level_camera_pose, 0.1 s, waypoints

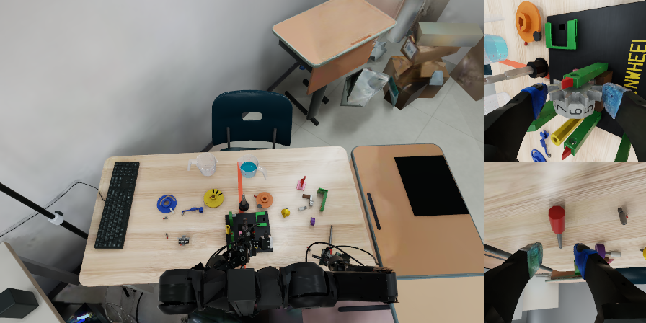R 333 1189 260, 11 85 52, -97 -2 24, 32. L 15 1151 333, 21 78 59, 7 59 -81, 56. Camera 1242, -1 87 50, 100 2 0
R583797315511585552403498524032 L504788333521578559507559419056

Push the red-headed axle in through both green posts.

R582799312513580558403499524033 L504788333520579558506558419042
